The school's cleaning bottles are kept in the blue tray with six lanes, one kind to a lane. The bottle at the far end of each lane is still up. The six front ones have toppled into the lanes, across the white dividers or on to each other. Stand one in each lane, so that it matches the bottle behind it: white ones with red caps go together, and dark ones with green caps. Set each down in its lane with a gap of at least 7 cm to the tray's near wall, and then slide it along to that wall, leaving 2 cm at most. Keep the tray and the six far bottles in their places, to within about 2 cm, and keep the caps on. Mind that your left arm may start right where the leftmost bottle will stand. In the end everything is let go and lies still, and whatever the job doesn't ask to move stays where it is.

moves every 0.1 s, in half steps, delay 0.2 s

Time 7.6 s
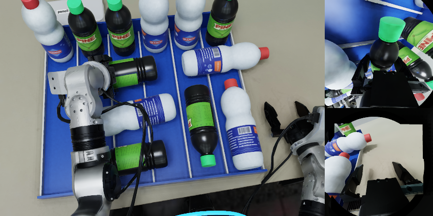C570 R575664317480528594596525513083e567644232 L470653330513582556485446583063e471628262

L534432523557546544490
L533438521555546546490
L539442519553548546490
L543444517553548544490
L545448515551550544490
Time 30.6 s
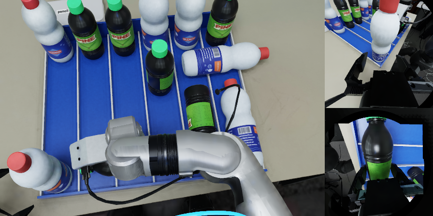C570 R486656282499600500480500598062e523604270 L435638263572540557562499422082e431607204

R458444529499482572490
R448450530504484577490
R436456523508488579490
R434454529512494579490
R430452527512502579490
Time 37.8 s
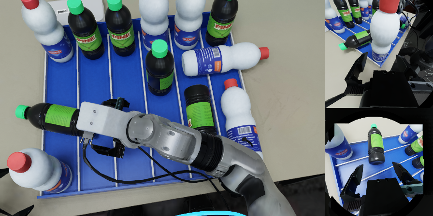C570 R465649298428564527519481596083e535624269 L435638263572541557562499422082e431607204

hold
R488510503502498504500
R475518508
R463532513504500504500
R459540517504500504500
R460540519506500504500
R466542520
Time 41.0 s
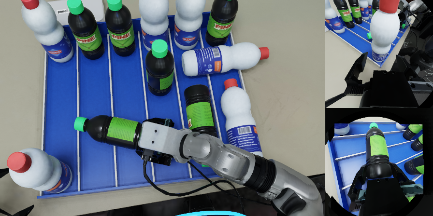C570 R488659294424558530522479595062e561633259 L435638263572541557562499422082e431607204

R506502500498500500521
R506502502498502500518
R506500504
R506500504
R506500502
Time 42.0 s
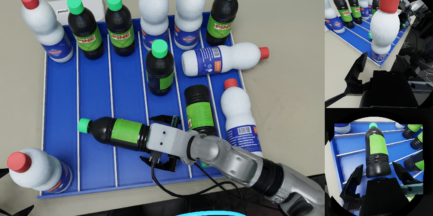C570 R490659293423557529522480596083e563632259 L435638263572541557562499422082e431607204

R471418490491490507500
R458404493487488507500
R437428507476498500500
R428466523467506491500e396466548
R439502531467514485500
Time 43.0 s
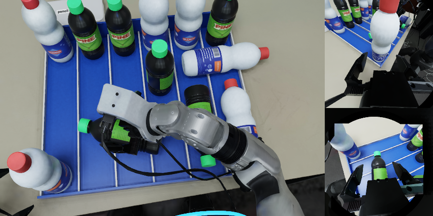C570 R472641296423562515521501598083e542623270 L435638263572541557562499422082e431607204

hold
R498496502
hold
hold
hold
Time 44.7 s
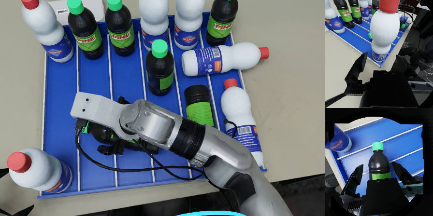C570 R468658296447584510520501598083e528616270 L435638263572541557562499422082e431607204

R504512500500500496495
R504506500500498498495
R502504500500498498490
R504504500500500498490
R504504502500500498490
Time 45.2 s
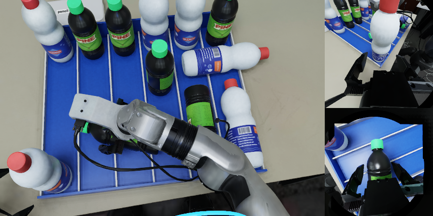C570 R468660297451587509521501598077e525615269 L435638263572541557562499422082e431607204

R502502500500500500490
R502502500500500500490
R500502498500500500490
R500502498500500500495
R500502498500500500495
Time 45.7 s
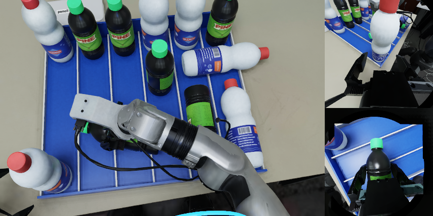C570 R469661297451587510521501598064e525615270 L435638263572541557562499422082e431607204

R498490498500500506495
R494478500501500512505
R490454501504500520500
R484432501508498529500
R480410500509498537500
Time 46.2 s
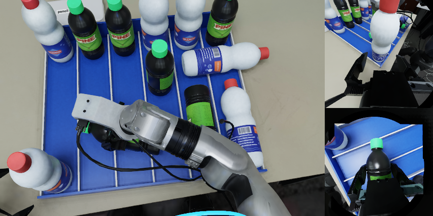C570 R469659297448585510521501598064e528616270 L435638263572541557562499422082e431607204

R480400498509496539500
R484396497509494537500
R488396497508492533500
R492392495508488529500
R494386496508486527500
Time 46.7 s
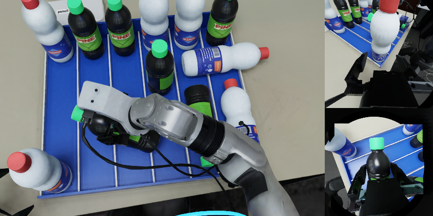C570 R468644297432573513520501598064e534616272 L435638263572541557562499422082e431607204

R491404489502494504500
R487428483495502482500
R491470485492510467500
R497506492491514465500
R494512506497510492500
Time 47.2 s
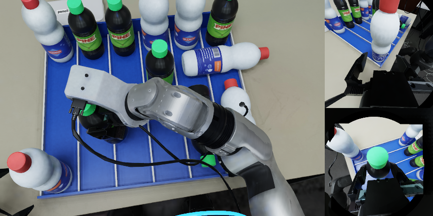C570 R467627294434574511517500599063e533607274 L435638263572541557562499422082e431607204

R485504515505504518500
R470490520516500549500
R456478519523500566500
R453468512526504574500
R457462509528510574500
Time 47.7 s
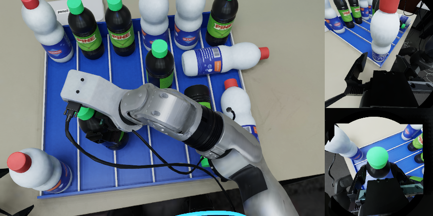C570 R465634295431572512521504598063e531611272 L435638263572541557562499422082e431607204

R465456505527512564500
R474456504524512554500
R480456502517506535500
R484458497512500523500
R486460497509498515500
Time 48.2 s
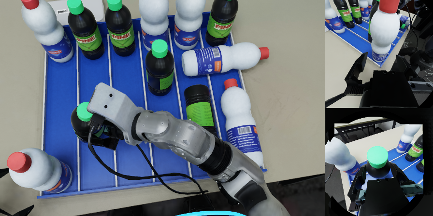C570 R461635297411538526529503596063e537630266 L435638263572541557562499422082e431607204

R488466497509498511500
R490470497507498511500
R490470497507498511500
R492472495505498508500
R496482498504498506500
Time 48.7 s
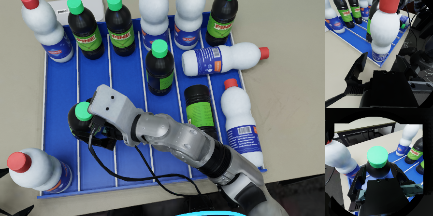C570 R459632297409532527529502596063e537631265 L435638263572541557562499422082e431607204

R498490500
R500496502
hold
hold
hold
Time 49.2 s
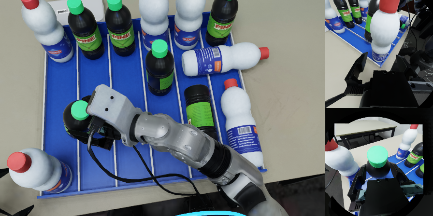C570 R459630297408529527529501596063e537630266 L435638263572541557562499422082e431607204

R500502500499490492490
R500500498497480484490
R502504498494466471490
R503516492487458461490
R504532494487462461490
R508544501487468465490
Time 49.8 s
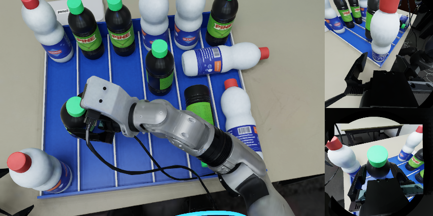C570 R458627296408538514514497599063e536624269 L434638263572541557562499422082e431607204

R508550503490482477490
R509548509495496488490
R508536505
R506528504
R504518504
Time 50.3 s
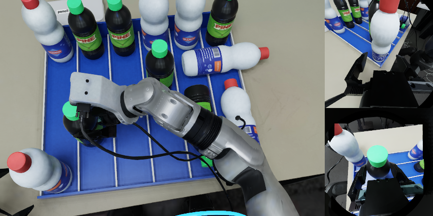C570 R458635295416553495495502600063e532615272 L434638263572541557562499422082e431607204

R504514504
R504512498
R507510492
R508506475
R511504461
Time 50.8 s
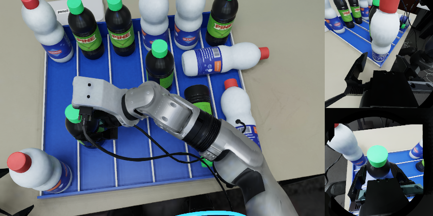C570 R457637294415553494495502600063e533617272 L434638263572541557562499422082e431607204

R512502445
R511502439
R513502435
R513502435
R513502441
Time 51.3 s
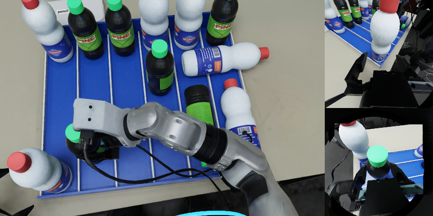C570 R459638283415553495495502600063e536622270 L434638263572541557562499422082e431607204

R512502445
R509502461
R508504475
R507506490
R504506494
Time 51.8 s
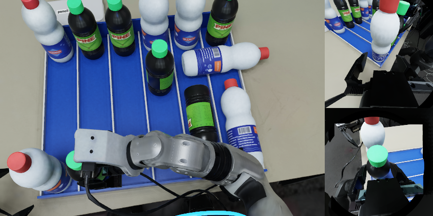C570 R461637273416553495495502600063e536627267 L434638263572541557562499422082e431607204

R504504496496500498521
R502502498496502498521
R506510498496502494514
R508520499495502492500
R510522501497502490500
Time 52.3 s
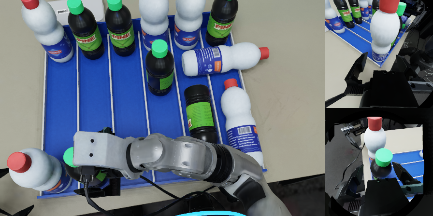C570 R460634272414550495495501600082e536627267 L434638263572541557562499422082e431607204

R510522501497502492500
R510522501497502490500
R508520501497502492500
R506516500496500494500
R504510500
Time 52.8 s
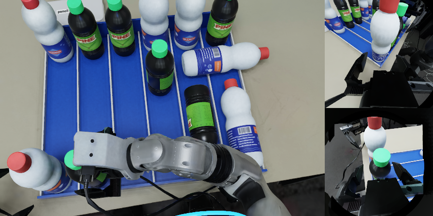C570 R461635272415552496496501600082e536628267 L434638263572541557562499422082e431607204

R502506500
hold
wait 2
R512490499
R526480500
R546462501
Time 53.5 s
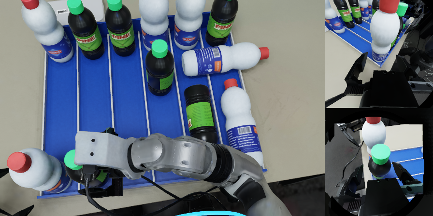C570 R461637272416554495496503600082e536627267 L434638263572541557562499422082e431607204

R558452504
R571456511521492494500
R581466520537484489500e586432529
R578488528552476480500e598416524
R561502519554466474500
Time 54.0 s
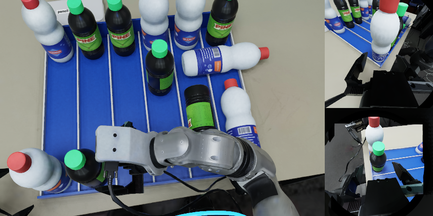C570 R473630274417556497494497600082e543623269 L434638263572541557562499422082e431607204

R550514522556462470500
R552520530557462468500
R552526532555460466500
R554526534555460464500
R555526536553458462500
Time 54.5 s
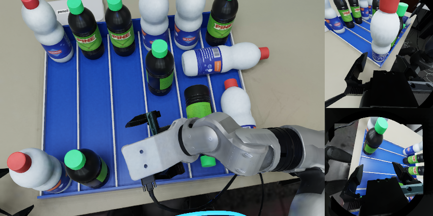C570 R488631280431573504466462586082e560607271 L434638263572541557562499422082e431607204

R557526540551456462500
R559526541547456459500
R561526545545458457500
R563522547546456453500
R562522549544456453500
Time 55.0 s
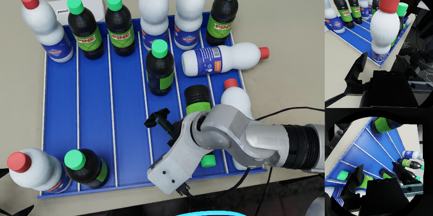C570 R500637286451586514429452551082e566599269 L434638263572541557562499422082e431607204

R566522549542458451500
R568522549538458449500
R566518549536460449500
R565516547534462448500
R555512540527470456500
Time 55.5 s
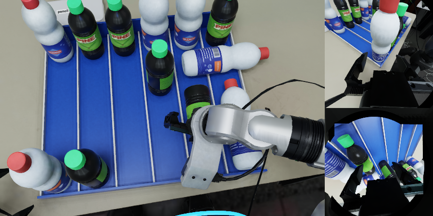C570 R513643294477593528404473510082e568596267 L434638263572541557562499422082e431607204

R545506536523476464500
R526500524514488479500
R513498517507496490500
R503494510
R501492510
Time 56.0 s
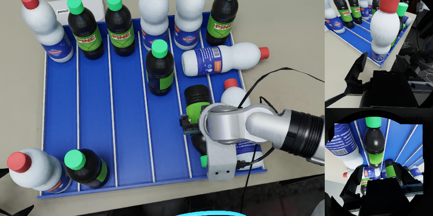C570 R522647300494592539401500487082e567595268 L434638263572541557562499422082e431607204

R501492510
R501492510
R502494506
R500496504
R500496502
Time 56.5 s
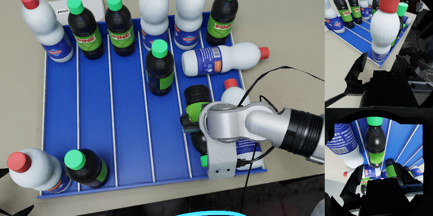C570 R523647301495592540401500487082e567595268 L434638263572541557562499422082e431607204

hold
R502516506
R501538510500498502500
R501558516
R503566518
R501562518
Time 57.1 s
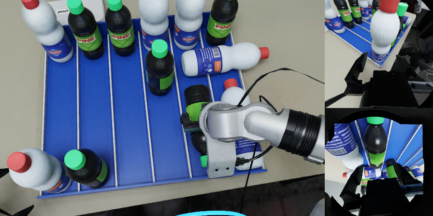C570 R523650302494591541401500487082e566597268 L434638263572541557562499422082e431607204

R503558518
R501544514
R503536510
R502522504
R502516502
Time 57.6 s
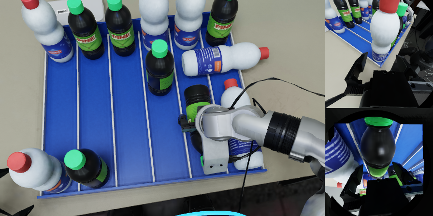C570 R522662306494591541401499487082e564603270 L434638263572541557562499422082e431607204

R502510500500500498460
R500508498500500498460
R500506496498500500460
R500506496498500500460
R500506496498500500460
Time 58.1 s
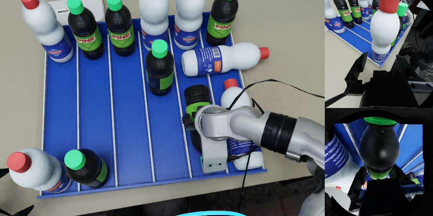C570 R522663307494591541401500487063e563604270 L434638263572541557562499422082e431607204

R500506496498500500460
R500490496
R500472494
R493442489493506512490
R483414491492514523490
R463414485485524543490
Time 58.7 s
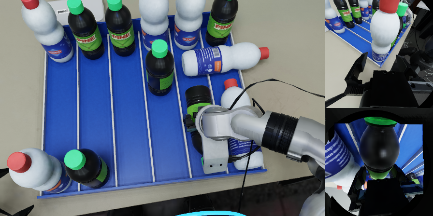C570 R523662306495592539401500488063e564603270 L434638263572541557562499422082e431607204

R454428478478532554490
R452444476471538560490
R449448480471542562490e523514486
R447456482469542562490e519520487
R445454486469542562490
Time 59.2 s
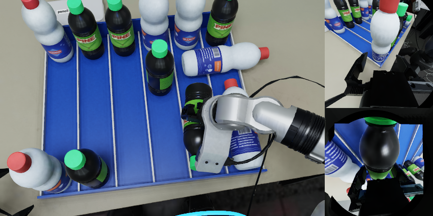C570 R518650301475593527405471513063e569599267 L434638263572541557562499422082e431607204

R444452492469544560490
R440454493467544560490
R440460495466544558490
R438460499466544556490
R436462501464544555490
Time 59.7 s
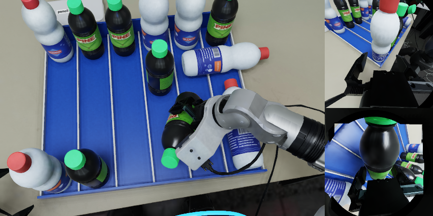C570 R508645298447583516434447554063e571605265 L434638263572541557562499422082e431607204

R436462503462544553490
R435466505460544551490
R435466507460544551490
R435470509460544549490
R437472509458544547490
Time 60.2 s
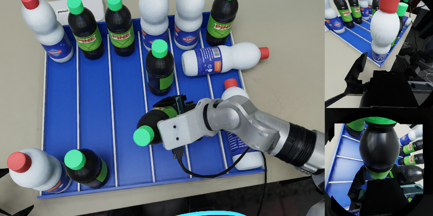C570 R495643297424563515483458589063e568613266 L434638263572541557562499422082e431607204

R441474510458542545490
R443478512457542543490e462554497
R453478512465536535490e464548495
R463478511474528530490
R479470512490516521490
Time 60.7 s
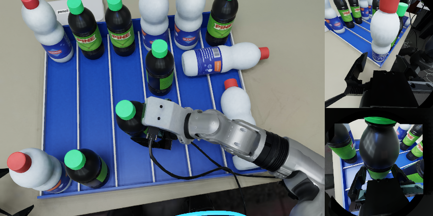C570 R484645297416550521518490598063e562622266 L434638263572541557562499422082e431607204

R487470509499506514490
R490466505505500510490
R490468503505500510490
R488466501507498511490
R488464501507498511490
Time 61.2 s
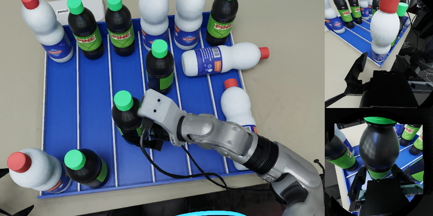C570 R482646299415547525529502596063e559627265 L434638263572541557562499422082e431607204

R488470499507496511490
R490478499503498508490
R496490500
hold
hold
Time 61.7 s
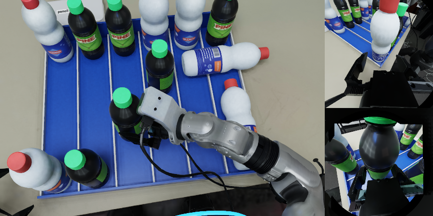C570 R480642299413542526529501596063e559627265 L434638263572541557562499422082e431607204

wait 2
R496516500502500500490
R492532499504500502490
R492546499
R496554498
R498542500
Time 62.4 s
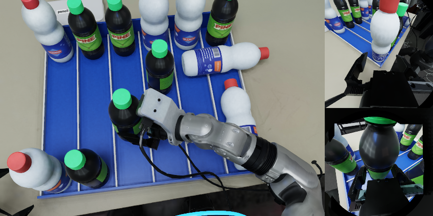C570 R480644299412540527529500596063e559628265 L434638263572541557562499422082e431607204

R500534500
R500524498
R498518496
R499512488
R499510482
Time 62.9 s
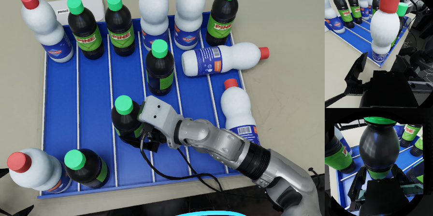C570 R480651300413540527530500595063e558631263 L434638263572541557562499422082e431607204

R501508464
R503508454
R507508440
R505508430
R506508424
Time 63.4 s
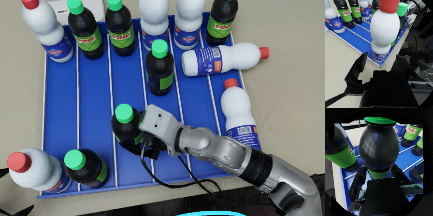C570 R480651295412539528530499596063e560632261 L434638263572541557562499422082e431607204

R506508424
R503508428
R503508434
R502508450
R503508462
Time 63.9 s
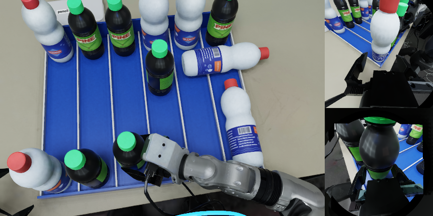C570 R482651281412539528530499596063e564635255 L434638263572541557562499422082e431607204

R502508476
R499510482
R499508486496498498521
R501508488496498498521
R501508488496498498518
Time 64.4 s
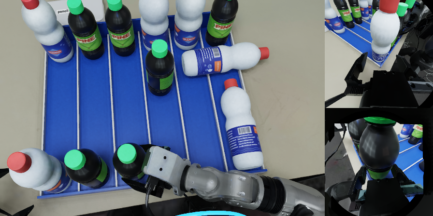C570 R482651277412539528529498596064e565635254 L434638263572541557562499422082e431607204

R505524488492500493500
R505524488493500491500
R505524488493498491500
R505526488495498492500
R505522490494498494500e499510490
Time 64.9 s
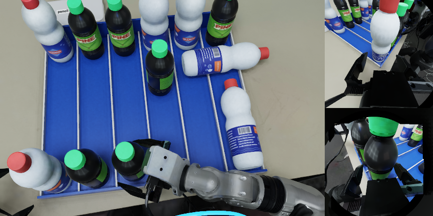C570 R481648277411537528529499596082e565635254 L434638263572541557562499422082e431607204

R505518492
R504508500
hold
hold
hold
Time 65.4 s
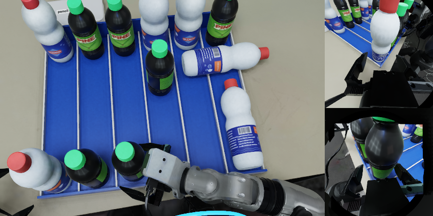C570 R482651276412540526528500596083e565636253 L434638263572541557562499422082e431607204

hold
R512494495
R525488490500498502500
R540472481
R548462478
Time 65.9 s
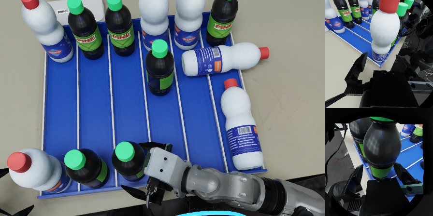C570 R484651276413541527529500596083e566636253 L434638263572541557562499422082e431607204

R551458484494508498500
R551462494491520491500
R559488519496536480500
R567510541502546470500
R569524571514554471500
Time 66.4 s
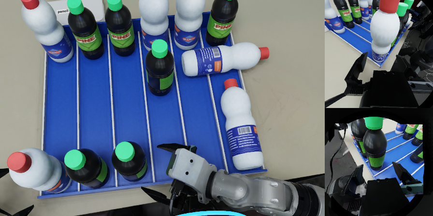C570 R495645275417545533537500593083e575630250 L434638263572541557562499422082e431607204

R565528589522558478500
R561522597521564486500
R557514597517568489500
R560502585509570493500
R564496575501572492500
